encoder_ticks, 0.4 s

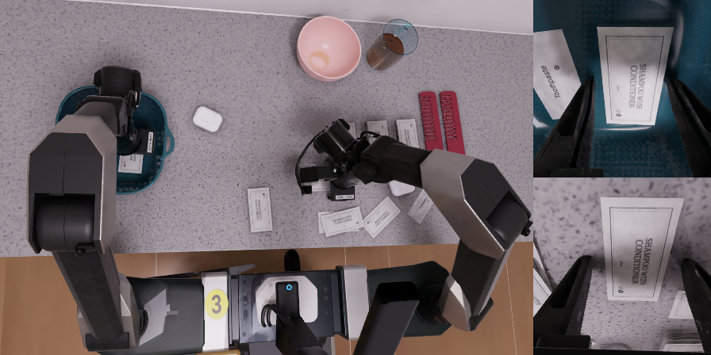R joints 41 122 -72 32 -4 -51, 265 -106 13, 0 0 -100, 100 4 0, 68. L joints -2 116 -66 30 1 3, 331 323 22, 2 0 -100, -6 -100 0, 58. Camera 152 197 857, 14 -18 -97, -2 -98 18
2515,3442,1231,2410,1999,1464,68,2031,3372,1299,2392,2056,2079,58

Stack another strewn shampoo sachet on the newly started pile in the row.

2518,3442,1234,2408,1997,1458,37,2033,3385,1302,2390,2053,2082,59
